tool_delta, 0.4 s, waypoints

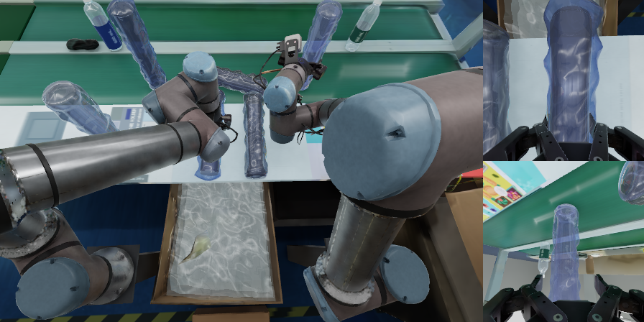R 238 534 593, 44 34 83, -88 1 47, 88. L -89 682 381, -1 100 0, -100 -1 1, 63. Camera 743, 2 93 36, 100 -3 0

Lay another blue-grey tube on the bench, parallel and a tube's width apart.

R500500500500500500500 L501489501500500496459
